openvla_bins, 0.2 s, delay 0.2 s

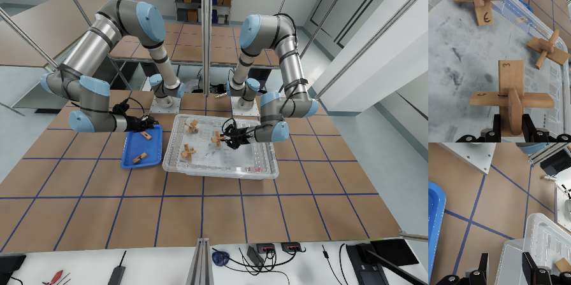R -348 -104 697, 38 -10 92, 80 -47 -38, 42. L 51 -28 683, -66 4 75, -17 -98 -10, 28. Camera 819, 6 -49 -87

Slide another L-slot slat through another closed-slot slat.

104 137 163 90 94 114 124 128 128 128 128 129 128 114
